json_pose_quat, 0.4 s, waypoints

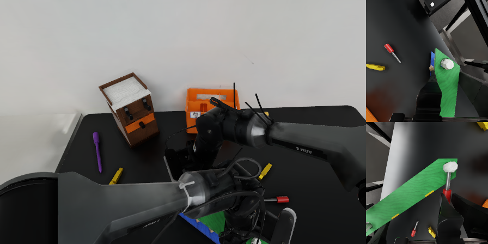R 258 25 123, -7 18 -98, 94 33 0, 16. L 118 -78 118, -14 -18 -97, -81 59 0, 51. Camera 27 36 628, 65 3 -76, -1 -100 -4
{"right": {"position": [0.258, 0.025, 0.123], "rotation": [0.080, -0.577, -0.811, -0.056], "gripper": 0.016}, "left": {"position": [0.118, -0.078, 0.118], "rotation": [0.103, 0.448, -0.886, 0.050], "gripper": 0.051}}

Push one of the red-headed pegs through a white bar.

{"right": {"position": [0.256, 0.037, 0.124], "rotation": [0.070, -0.578, -0.811, -0.057], "gripper": 0.010}, "left": {"rotation": [0.103, 0.449, -0.886, 0.050], "gripper": 0.046}}
